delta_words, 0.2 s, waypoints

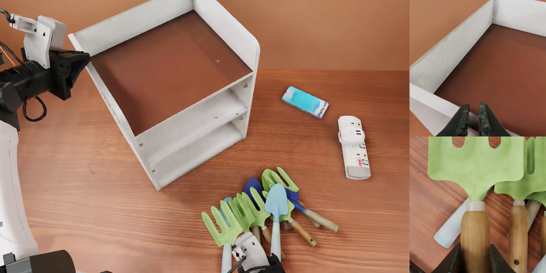R 69 768 91, -31 80 52, 85 -2 53, 21. L -257 448 428, 50 39 78, 84 1 -54, 7. Camera 861, -3 87 49, 100 3 0

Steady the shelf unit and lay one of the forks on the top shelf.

R left 2 up 9 away 4 tipaway 0 close 21 L left 1 down 6 away 1 tipnear 1 close 1
